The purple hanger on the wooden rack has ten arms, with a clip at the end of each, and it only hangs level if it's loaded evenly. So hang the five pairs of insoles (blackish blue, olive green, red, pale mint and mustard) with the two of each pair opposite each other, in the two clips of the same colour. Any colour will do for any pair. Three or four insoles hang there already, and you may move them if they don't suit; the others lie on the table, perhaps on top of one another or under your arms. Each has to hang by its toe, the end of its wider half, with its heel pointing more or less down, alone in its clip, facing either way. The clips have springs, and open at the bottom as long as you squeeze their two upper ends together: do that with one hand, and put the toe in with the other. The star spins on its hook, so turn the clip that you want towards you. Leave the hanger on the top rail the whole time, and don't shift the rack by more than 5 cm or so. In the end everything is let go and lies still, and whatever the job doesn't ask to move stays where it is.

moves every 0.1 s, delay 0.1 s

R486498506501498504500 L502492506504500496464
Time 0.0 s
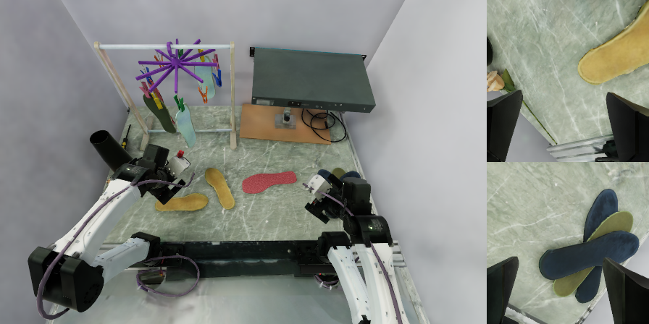C558 R580679327482572567560454566086 L430681339492590543572536440086

R472496513501497507500 L505484511507500492464
R460494519502496511500 L507476517511501489474
R468493519503499511500 L507475518511501490500
R470489523505503512500 L510468523514502488500
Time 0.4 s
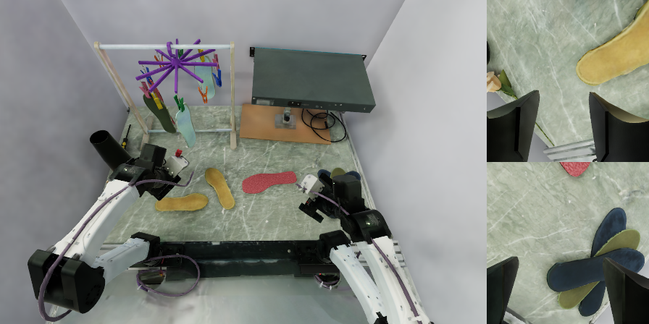C558 R571679329473573563555458572086 L430681339495589544574533441050

R468486525506503514500 L512465527516502487500
R458486527506500515500 L512461529518501485500
R465487523505500514500 L511465526516501488500
R464485524506500515500 L512463527517502487500
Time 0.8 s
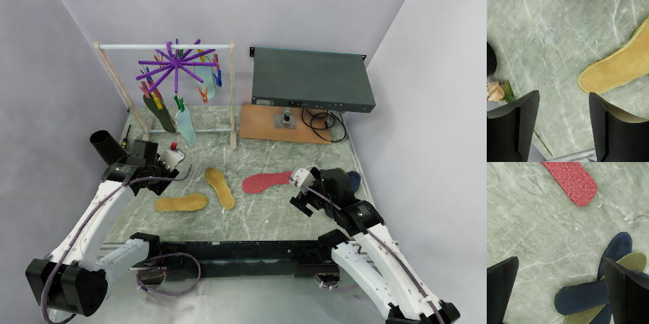C558 R562679333465570562557463573086 L431675343503586552577530444050

R462483525507500516500 L512462527517502487500
R454482527507498517500 L512458529519502485500
R461484523506498514500 L511461526517502487500
R460482524506498515500 L512459527518502487500
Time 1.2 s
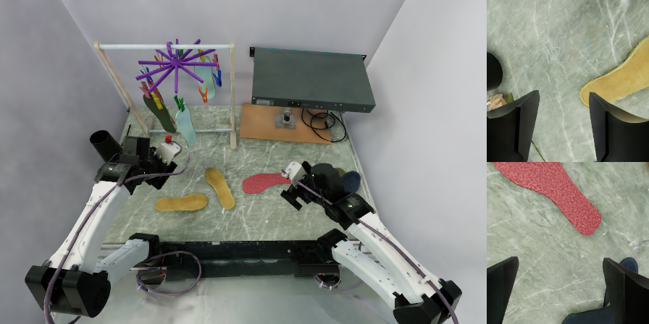C558 R553678339458566562559468574086 L433670347512580559580527447050

R458479524507498517500 L513458527518502486500
R450475526508496519500 L513455529520501484500
R457476522507496517500 L511458526518501487500
R455474523507496518500 L511456526518501486500
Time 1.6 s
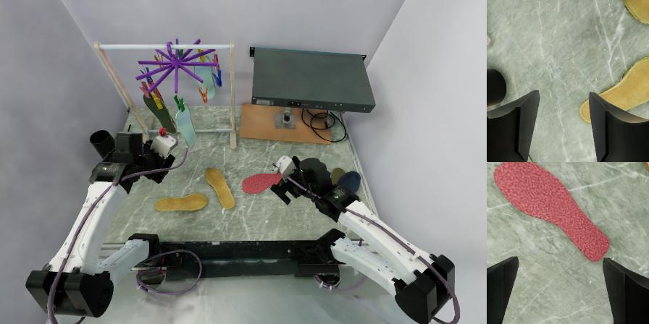C558 R543679344452563561560473576086 L435664352520573566583524449050

R453470524508495519500 L512453527519502486500
R446468526508494521500 L512450529520501484500
R454467522508495519500 L511456525518501486500
R452462524509495520500 L511455525519501486500
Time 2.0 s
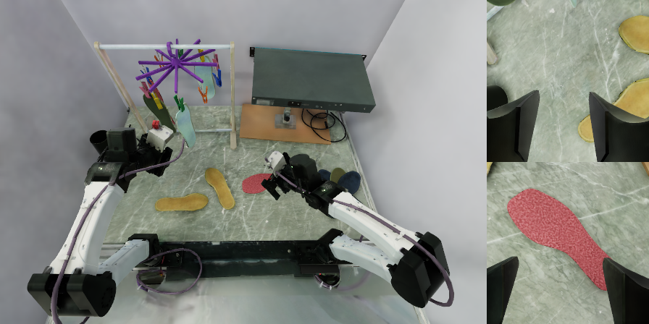C558 R535680348445559559559478577086 L437659356526565572585520451050

R449460525510495521500 L511453526519502486500
R443460527509494521500 L511449528520501484500
R452464522508494519500 L510454524518501487500
R453462521509494519500 L510452524518502487500
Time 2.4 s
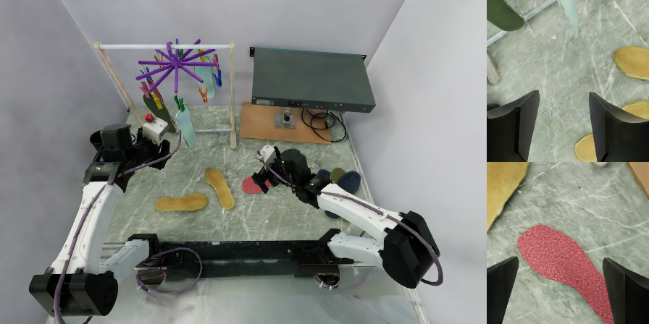C558 R522679354436551558558483579086 L439652361533553578587515453050

R451460522509494521500 L510451525519502486500
R444460525509493522500 L510448527520502485500
R453463520508494519500 L509453523518501487500
R453461519508494519500 L509453522518502487500
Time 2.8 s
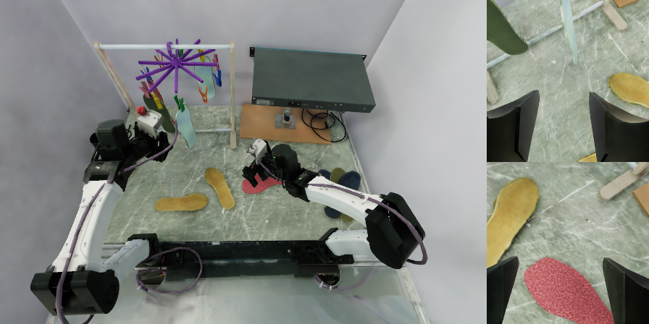C558 R513677359430544556557487581086 L441646365537542582588510455050

R451459519509494520500 L509452522519501487500
R444458523509493522500 L509451524520501485500
R454463518508494519500 L507457519517501488500
R455463517507493519500 L508459519516502487500
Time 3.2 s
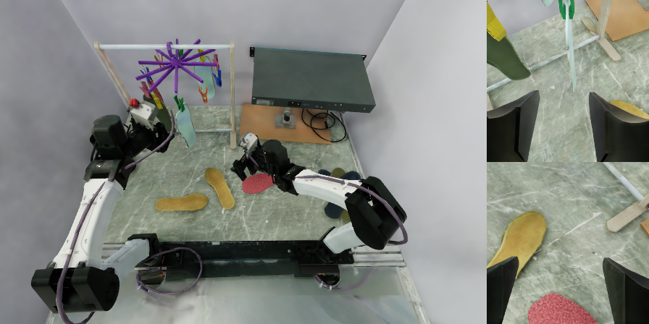C558 R500676366423534554555492583086 L443637371541526587590506456050

R453459517508493520500 L508461518516502487500
R447458520508492521500 L508460520517502486500
R455462515507493519500 L506465516515501488500
R461464511506494517500 L505471510512501492500
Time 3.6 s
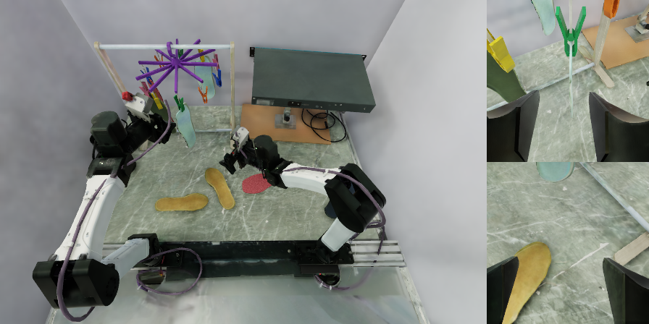C558 R489674372418524552552496585086 L445630376543513589590500456050

R466463509507494516500 L504477505509502495500
R466463509507495516500 L503482503507502497500
R469467507506495514500 L502486502506502498500
R474470505505495513500 L502487502506501498500
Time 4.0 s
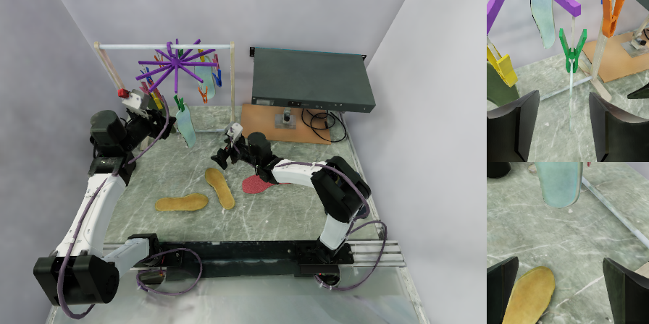C558 R481671375415516550550499586086 L445627378544507590590498456050

R477470504505495511500 L502487502505501498500
R479470503505496511500 L501490501504501499500
R480471503505496510500 L501494501
R481472502505496510500 L500496500
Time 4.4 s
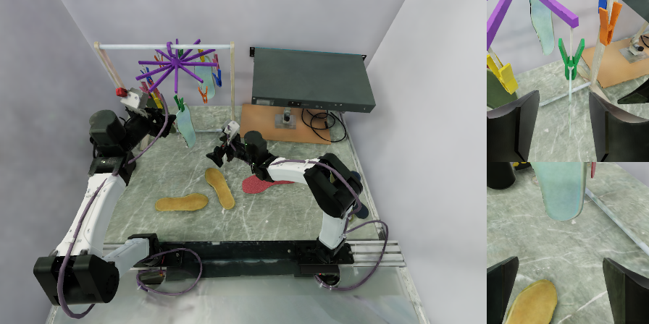C558 R477670377413512548549500587086 L446624378545503589589498455050

R481473502505496510500 L500498500
R483474501505496509500
R486474499505497508500
R488474498504497508500
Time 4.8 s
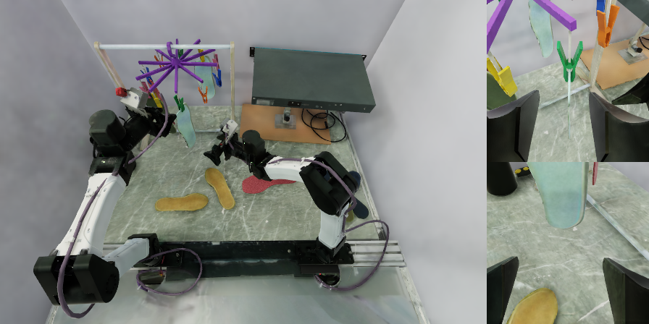C558 R474670378413510547548501588086 L446624378545502589589499455050

R489474498504497507500
R489474498504497507500
R490475498505497507500
R491478498504498506500
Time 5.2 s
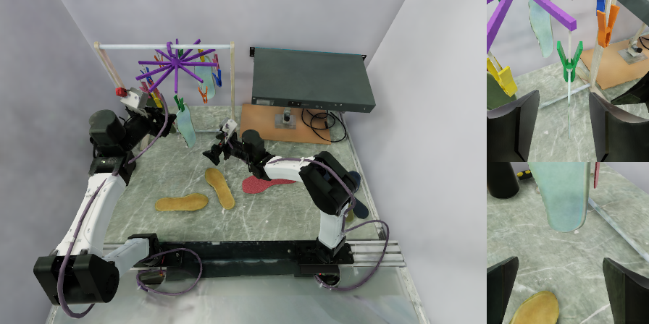C558 R473668378412508547547501588086 L446624378545502589589499455050

R495486498503499504500
R498493500
R500497500
hold
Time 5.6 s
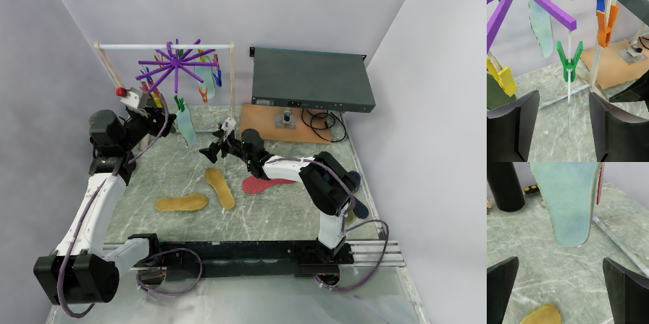C558 R471664378411502545545501589086 L446624378545502589589499455050

hold
hold
L508497512
L517495524
L516495524
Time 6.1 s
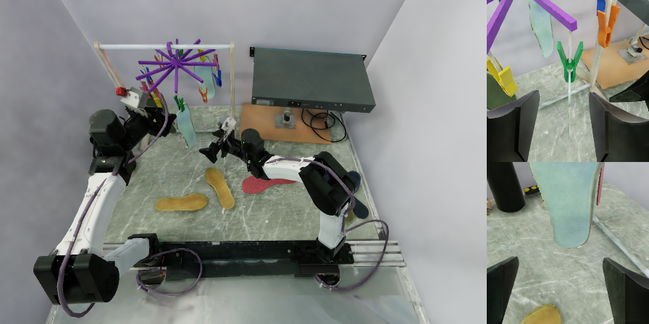C558 R471663378411502545545501589086 L446623379545503589589499455050

L518497527
L513495526503498500500
L511489523504498500500
L515489519505495500500
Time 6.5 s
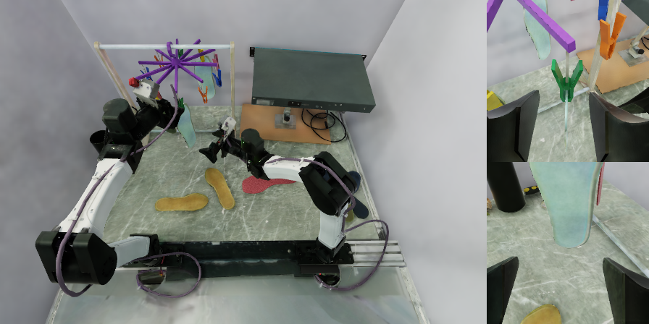C558 R471663378411502545545501589086 L451625387545506589589497455050

L516489515505492500500
L516487513505490500500
L510487511505491500500
L505489510504489500500
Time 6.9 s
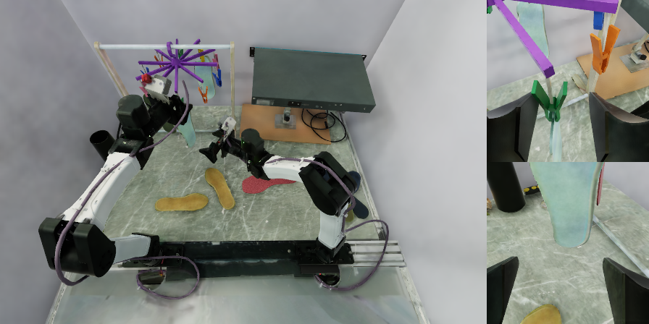C558 R471663378411502545545501589086 L458625391542506591591498458050

L504490508504489499500
L507490508504489499500
L508490507504489499500
L507490507504489499500
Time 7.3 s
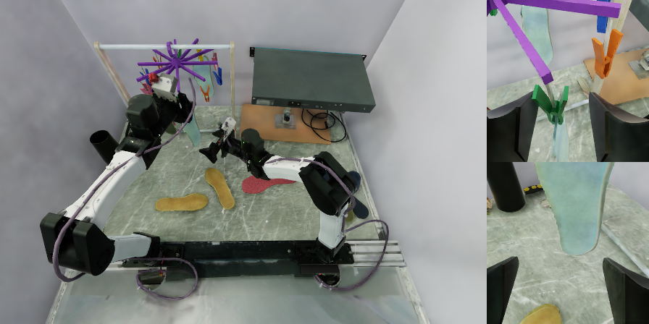C558 R471664378411502545545501589086 L460624392534506594594499466050

L506490507504489499500
L504490506504491499500
L502490505504493499500
L500490504504496499500
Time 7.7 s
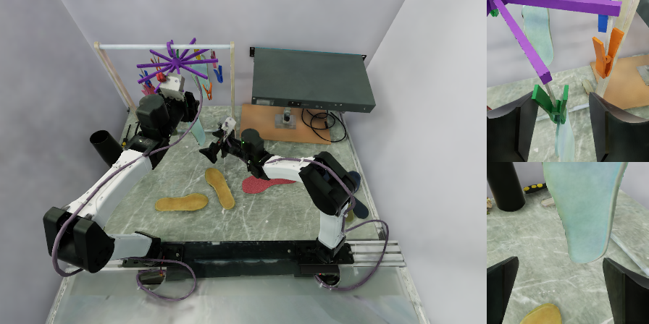C558 R471664378411502545545501589086 L462625394525506597597500474050

L500490503504498499500
L502489503504499499500
L503489502504499498500
L503491502503500499500
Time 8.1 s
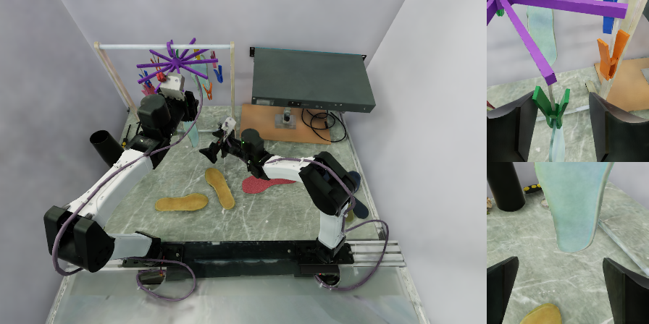C558 R471664378411502545545501589086 L461624394523505597597500477050

L503494501
L502497501
hold
hold
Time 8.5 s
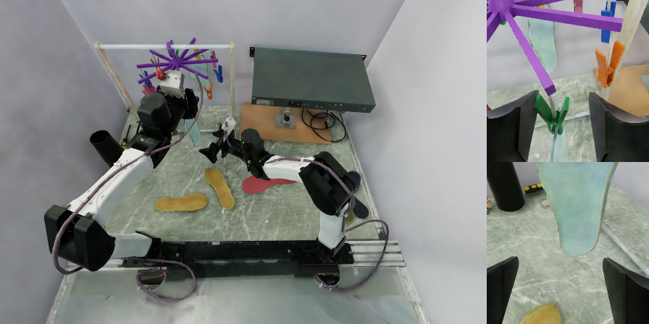C558 R471664378411502545545501589086 L462622395522502597597500478050

L501502499
L501502499
L500502499
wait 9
R494497511506498500500 L495501497500505500500
R489492521512496500500 L490501495500511500500
R480489528515496500500 L491501495500510500500
R475496530514496499500 L493502494500508500500
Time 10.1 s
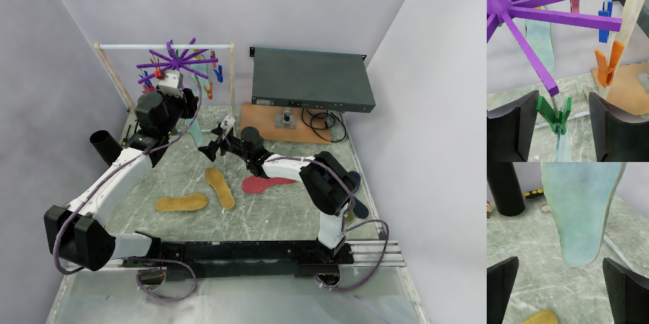C558 R469659379410498544544496590086 L460621395526502597597500474050

R481509524509498498500 L503503493499506500500
R482515519505498497500 L505506494499505500500
R484515515502499497500 L504506495498503500500
R483513514 L502506495
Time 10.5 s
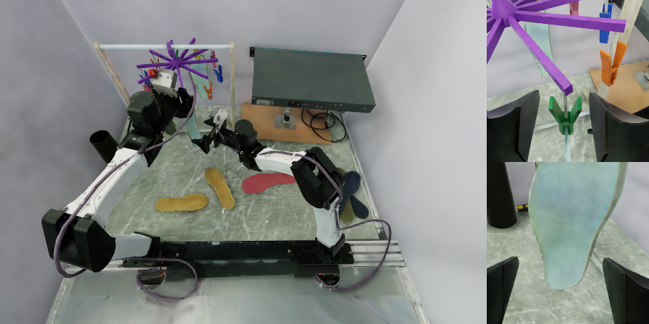C558 R463656386409493541542488590086 L459621395531501595595500469050

R487516511 L501504496
R489520510499500497500 L500503497
R489523509498500496500 L500501498
R487523509498500496500
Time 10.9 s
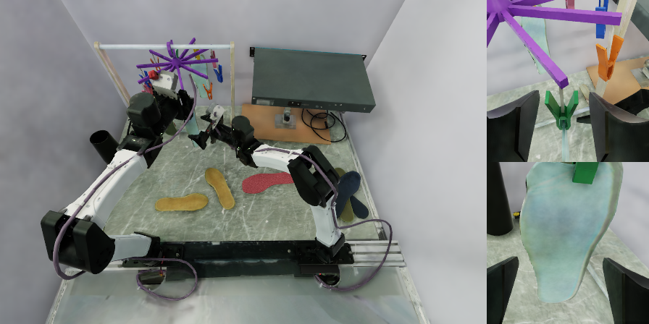C558 R460654388409492541542486590086 L460621393532502595595500468050

R486522508498500496500
R485521507498500497500
R485522506498500497500
R488523505498500497500
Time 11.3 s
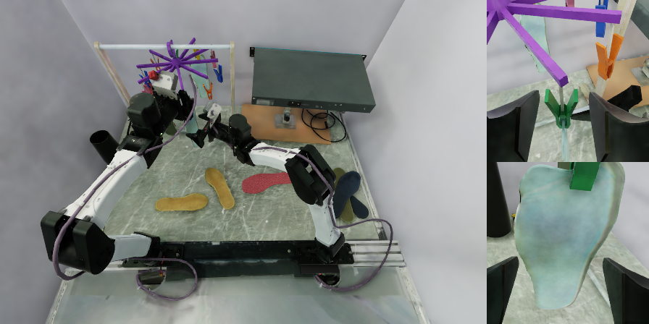C558 R458654390409492540541486590086 L460622393532503595595499468050

R492523505498500496500
R494522505498501496500
R495521505498501497500
R495520505498501497500
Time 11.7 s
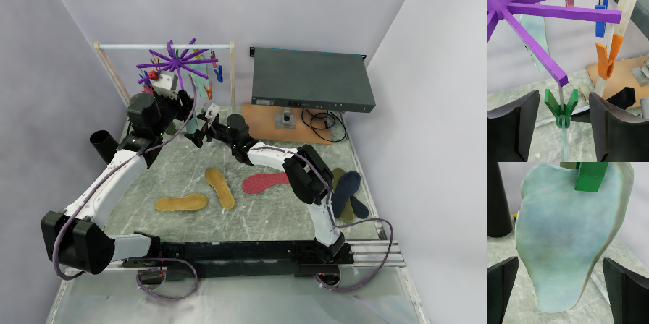C558 R457655390409492540541486590086 L460622393532503595595499468050

R495520505498501497500
R495519504498501497500
R497514502
R498505500
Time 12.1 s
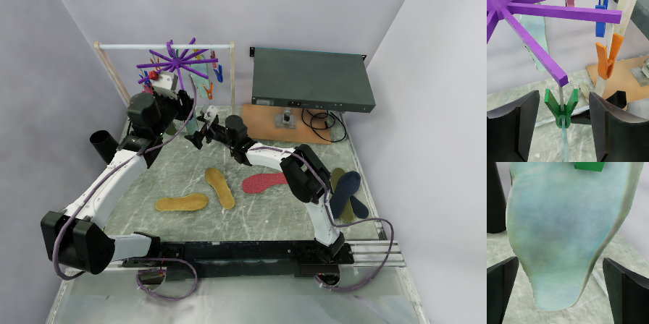C558 R456659391409495541541486590086 L460622393532503595595499468050

R500498500
R500495500
R501495500
R501496500
R500496500
R500496500
R500496500
R501497500
R501497500
R500497500
R500497500501499501460
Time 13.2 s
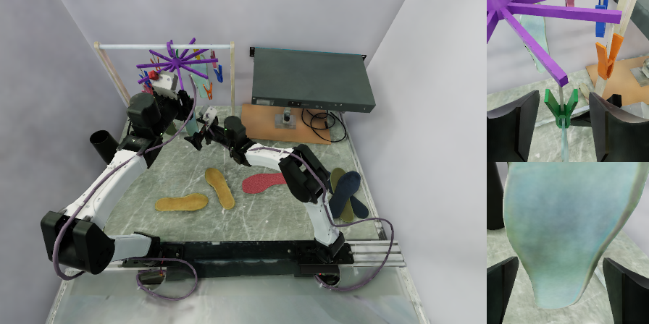C558 R455661391409496541541486590086 L460622393532503595595499468050

R501497500501500501460
R501497500501500501460
R500498500500500501460
R501498500500500501460
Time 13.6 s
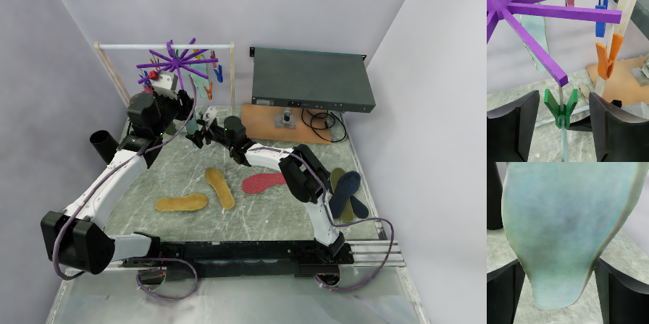C558 R455661391409496541541486590068 L460622393532503595595499468050

R501498500501500501460
R501498500
R501498500
hold
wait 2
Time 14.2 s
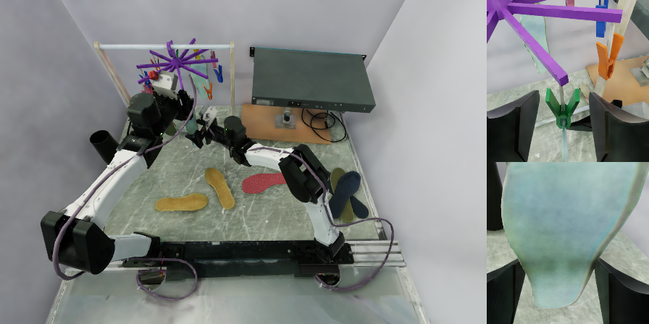C558 R455660391409496541541486590068 L460622393532503595595499468050

hold
hold
hold
hold
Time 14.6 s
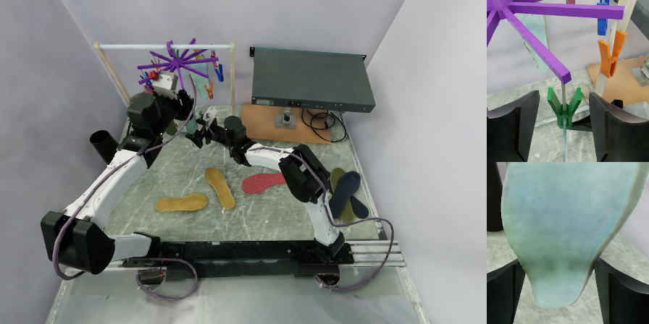C558 R455660391409495540541486590068 L460622393532503595595499468050

hold
hold
R500502500
R500502500
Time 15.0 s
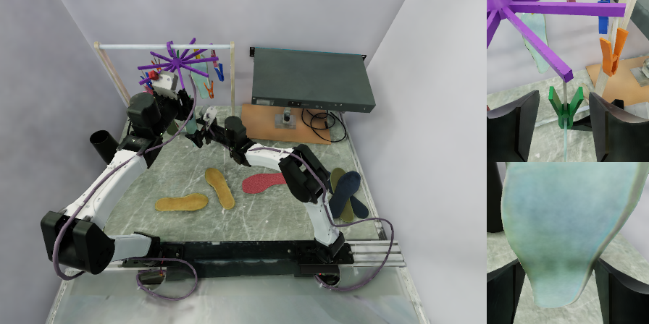C558 R455659391409494540541486590068 L460622393532503595595499468050

R500502500
R501502500
R501502500 L500500501501500500460
R501502501 L500500501501500500460
R500502500 L500500500501500500461
L500501500500500500485
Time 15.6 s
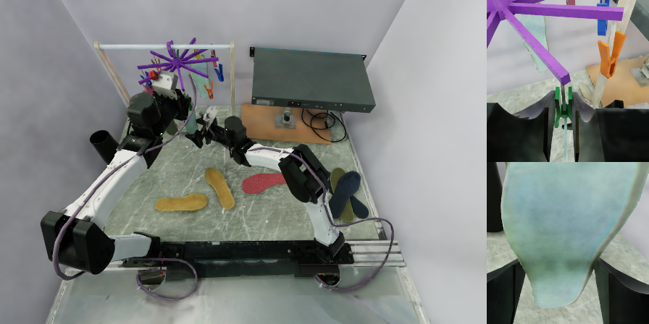C558 R455660391409494541541486590068 L460622393532502595595499468014

L500501500500500500486
L500501500500500500486
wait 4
R500511500
R500520500
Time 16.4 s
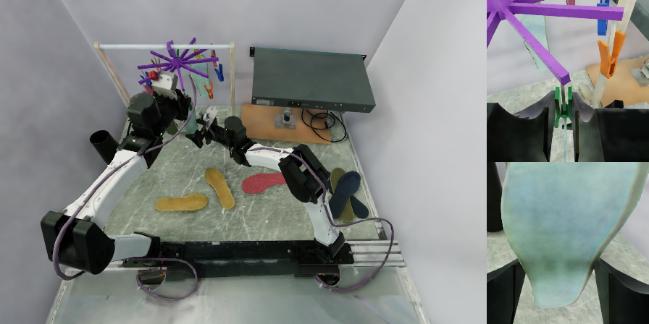C558 R455660391409495541541486590068 L460622393532502595595499468014

R500520500
R500524499498500498490
R500525498498501497490
R500529498497502496490
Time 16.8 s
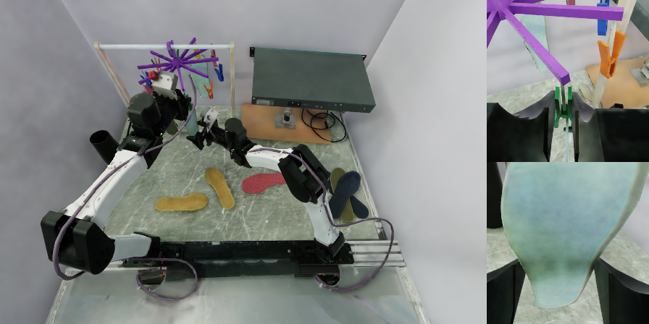C558 R456662390409496541541486590068 L460622393532502595595499468014

R499526498497502496490
R499523496497502495490
R498521494496502493490
R498523492495503491490
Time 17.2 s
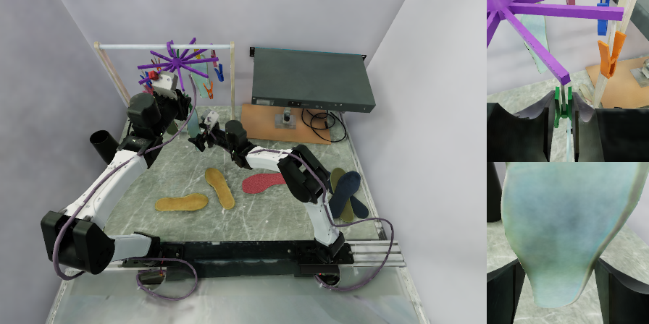C558 R457666390410499543543488589068 L460622393532502595595499468014

R499521490494503491490
R500516490495503491490
R501511491496503492490
R501502493498502495490
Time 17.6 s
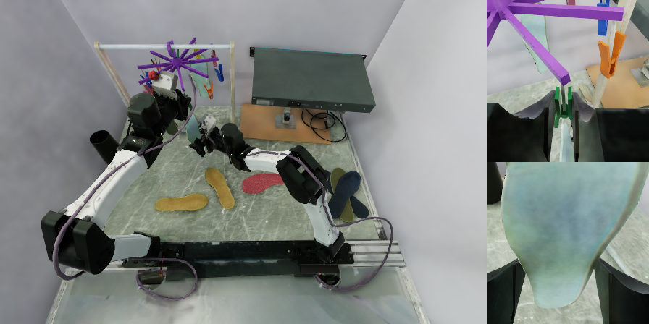C558 R457674388412510546545490589068 L460622393532502595595499468014

R500495495
R500492495
R499492496
R498491495
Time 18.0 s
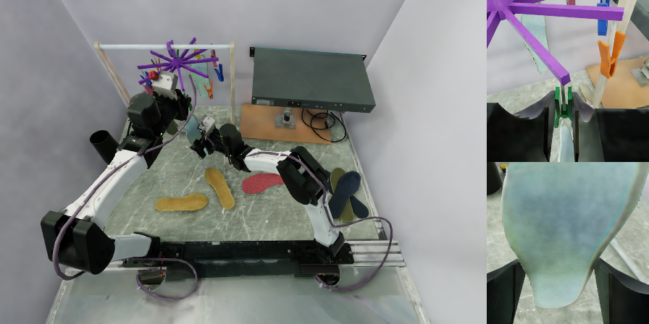C558 R458676388413515547546490588068 L460622393532502595595499468014

R498491495
R498491496
R498493497
R499497499
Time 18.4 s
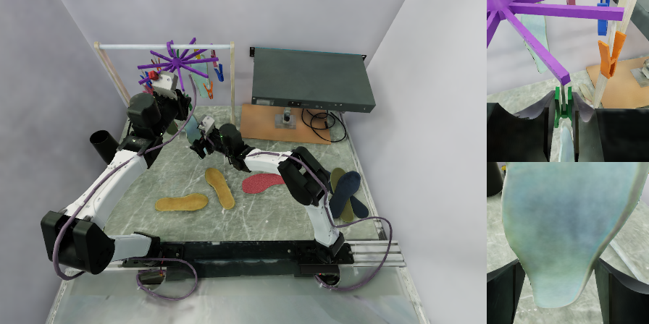C558 R458674387413514547546489588068 L460622393532502595595499468014

hold
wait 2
L500500500500500500536
L500500500500500500536
L500500500500500500532
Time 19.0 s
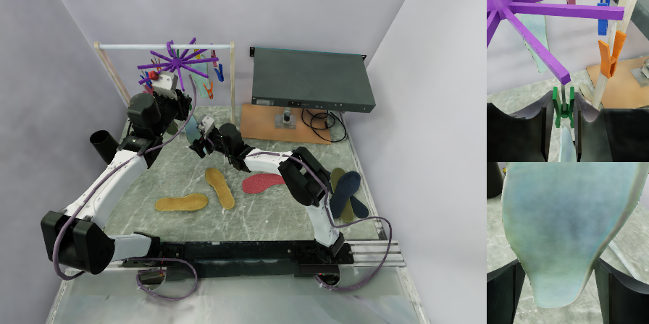C558 R458673387413514547546489588068 L460622393532503595595499468032

L500498500
L500498500
L500498501
hold
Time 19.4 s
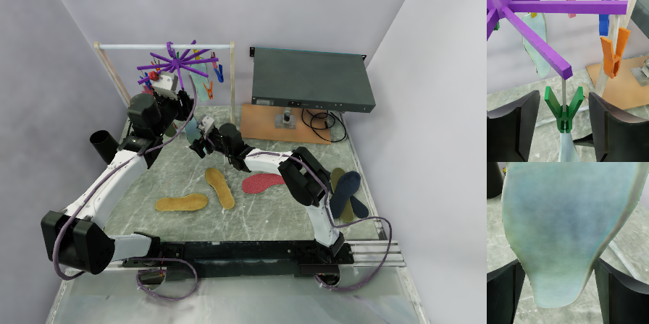C558 R458673387413514547546489588068 L460622393532503595595499468049

L500498500
hold
L495498486
L490498472
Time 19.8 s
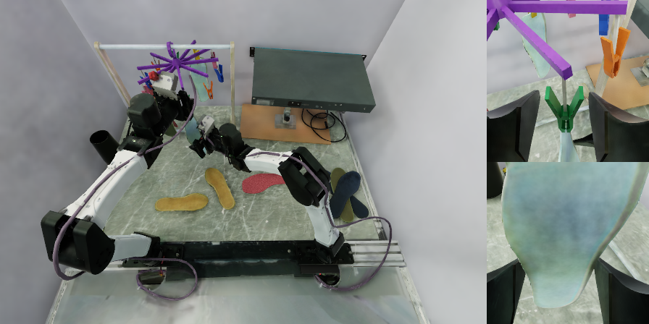C558 R458673387413514547546489588068 L460622393532503595595499468049

L486499460
L477495458500505500500
L471496463500510500500
L474503475497512501500
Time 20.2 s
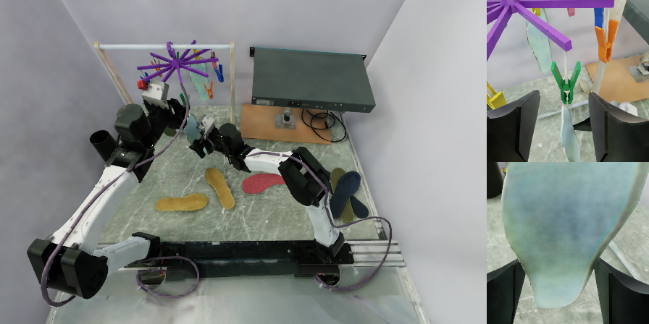C558 R458673387413514547546489588068 L454618382532499595595500468049

L478511485495519502500
L483513491494526502500
L477514497495531501500
L478510500496532501500
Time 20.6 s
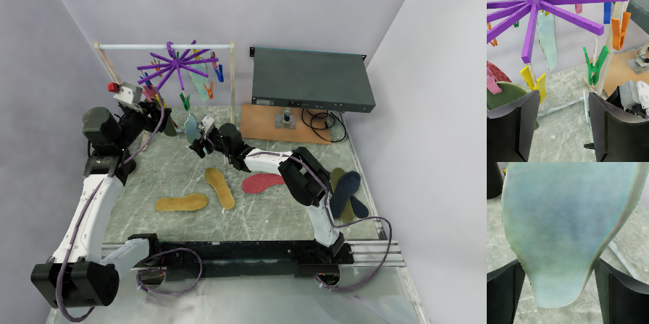C558 R458673387413513547546489588068 L443617378539499592592500461049

L493502498499529500500
L499495496502526501500
L500491495504522501500
L495490498505518502500
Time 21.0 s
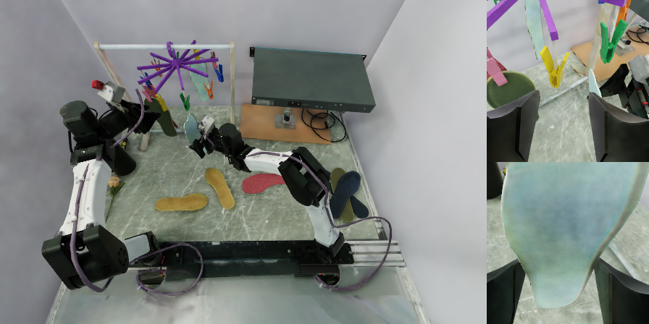C558 R458673387413513547546489588068 L434622380559503580581495441049

L489494501504513501500
L491497501502511501500
L493497501502510501500
L493495501502509501500
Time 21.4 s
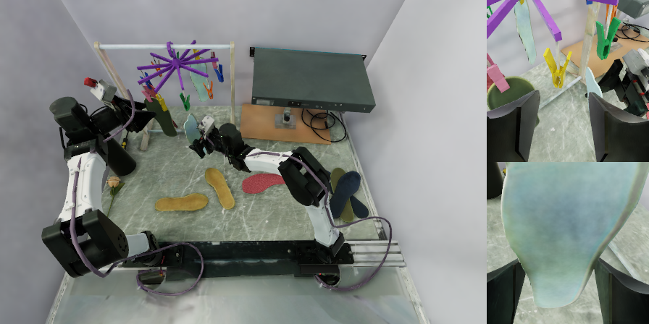C558 R458673387413513547546489588068 L431622380568502574574496432049

L492497502502508501500
L491498502501507501500
L492498502501505501500
L495498501501504501500
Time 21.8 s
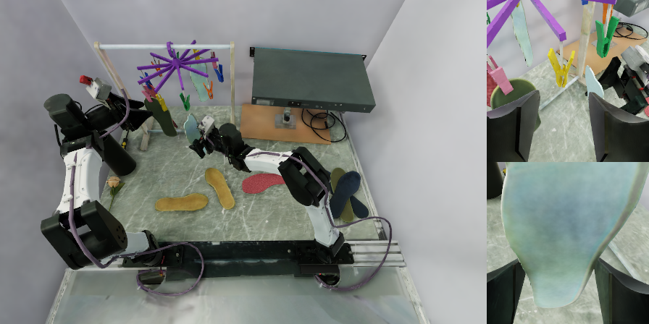C558 R458673387413513547546489588068 L429621380571501570570497429049

L497499500501503501500
L498498501
L497498502
L496499502
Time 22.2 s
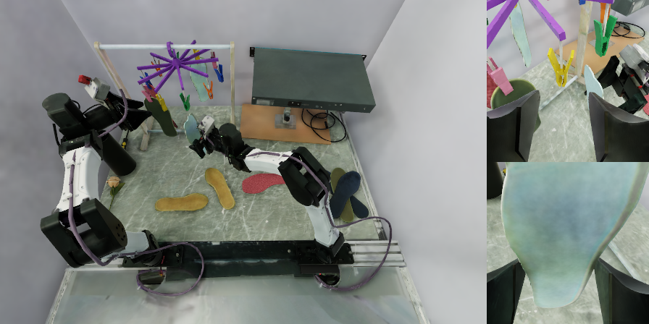C558 R458673387413513547546489588068 L429621380573501568568497427049

L496500502
L498501501
hold
hold
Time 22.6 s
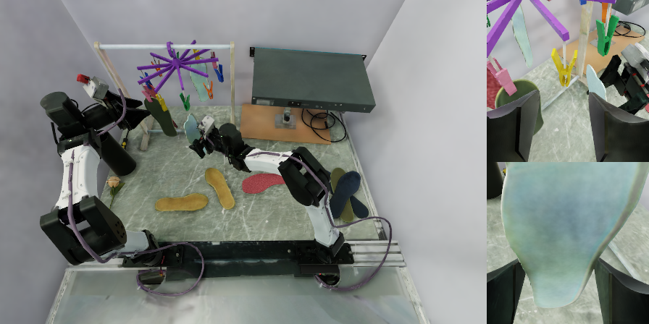C558 R458673387413513547546489588068 L428621381574501568568498426049

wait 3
L509503509
L516504516
L516505517
L517504519
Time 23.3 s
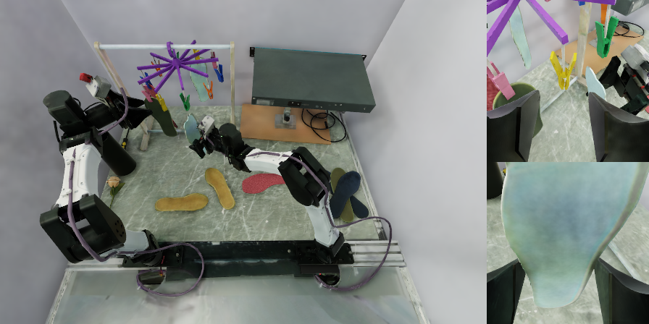C558 R458673387413513547546489588068 L429621382575501567567498426049

L513501518
L513499518502497500500
L511498515502498500500
L509498513502498501500
